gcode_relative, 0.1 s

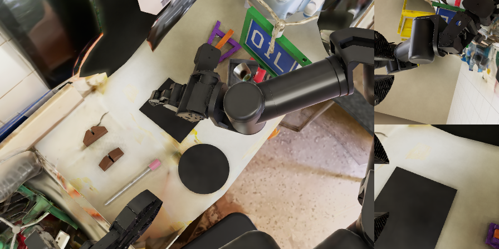R 473 -158 93, 41 15 -90, -71 -57 -41, 61. L 248 12 375, 27 -96 8, 22 14 97, 19. Camera 146 6 1040, 25 -18 -95, -57 -82 0

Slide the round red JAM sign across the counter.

T1 G91 G1 X-18.5 Y-0.8 Z-11.6 A-2.5 B2.2 C1.2 S63.5
T2 G91 G1 X0.0 Y0.0 Z0.0 A0.0 B0.0 C0.0 S19.6
